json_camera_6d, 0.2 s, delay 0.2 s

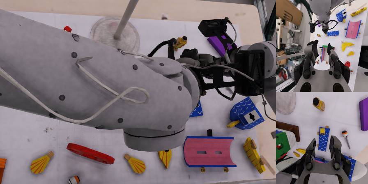R 172 -61 907, -49 3 87, 86 -17 49, 47. L 116 -33 612, 41 -20 89, 8 98 18, 28. Camera 852, 27 -27 -92
{"right": {"position": [0.172, -0.061, 0.907], "rotation": [-0.163, -0.985, -0.054, 0.858, -0.169, 0.485], "gripper": 0.047}, "left": {"position": [0.116, -0.033, 0.612], "rotation": [0.911, 0.006, -0.412, 0.076, 0.980, 0.182], "gripper": 0.028}}

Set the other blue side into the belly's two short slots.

{"right": {"position": [0.171, -0.061, 0.907], "rotation": [-0.163, -0.985, -0.055, 0.858, -0.169, 0.485], "gripper": 0.047}, "left": {"position": [0.125, -0.027, 0.615], "rotation": [0.884, -0.195, -0.426, 0.227, 0.974, 0.024], "gripper": 0.028}}
